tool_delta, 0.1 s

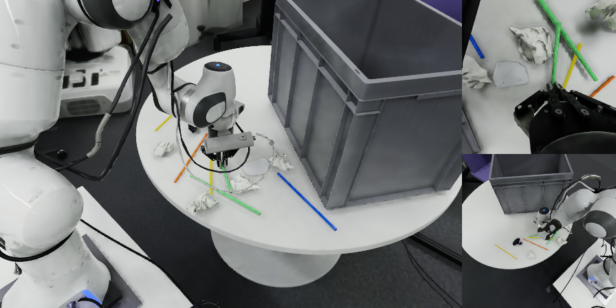R -35 750 757, 0 100 0, -97 0 -24, 7. Camera 773, -1 68 73, 100 1 0

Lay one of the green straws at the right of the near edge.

R500500474500500500499
